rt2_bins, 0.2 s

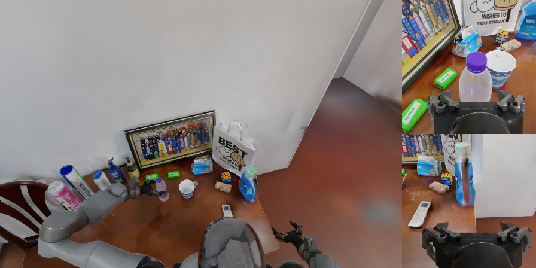R 305 -334 168, 78 24 -57, 28 -96 -2, 102. L 529 319 140, 49 -59 -64, -77 -64 0, 87. Camera -106 50 1297, 68 2 -73, 2 -100 -2

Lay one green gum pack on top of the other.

0 128 128 128 128 128 128 0 122 136 137 128 128 128 35
